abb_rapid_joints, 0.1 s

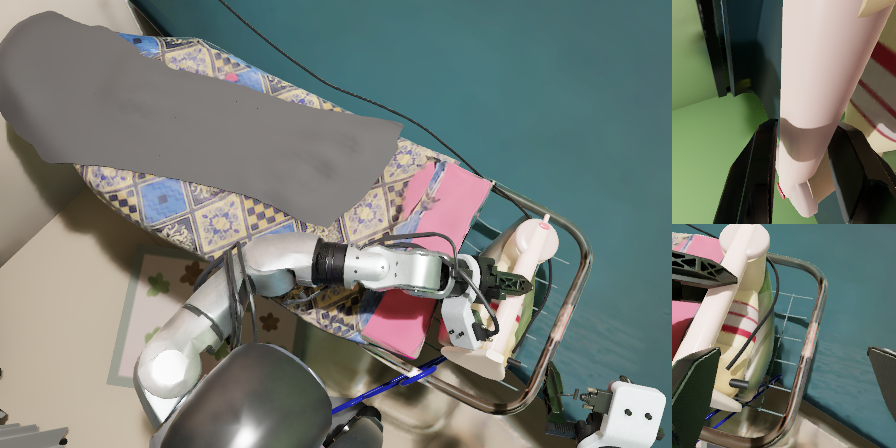R joints -39 -75 -30 -13 38 87 55, 307 -261 193, 71 36 -60, 42 -90 -4, 82. L joints -87 16 -58 23 33 0 -38, 375 -147 115, 50 -72 -49, -12 50 -86, 27. Camera 127 -18 892, 21 16 -97, 60 -80 0
T_ROB_R: MoveAbsJ [-38.6,-74.6,-30.0,-12.8,38.3,87.0,55.4], vmax, fine, tool0;
T_ROB_R: g_MoveTo 81.8;
T_ROB_L: MoveAbsJ [-86.6,15.7,-57.8,22.8,33.2,0.2,-38.4], vmax, fine, tool0;
T_ROB_L: g_MoveTo 26.5;

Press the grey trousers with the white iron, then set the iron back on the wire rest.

T_ROB_L: MoveAbsJ [-91.1,16.1,-54.2,21.9,30.9,0.6,-41.1], vmax, fine, tool0;
T_ROB_L: g_MoveTo 0.0;
